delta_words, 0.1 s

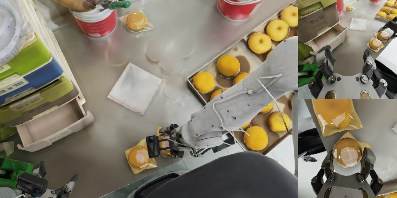R 64 986 120, -42 91 -7, -17 0 98, 90. L -259 823 26, 27 40 88, 95 1 -30, 91. Camera 1001, 0 96 28, 100 0 0

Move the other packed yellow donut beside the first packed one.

R right 1 away 2 tipaway 0 open 1 L open 1
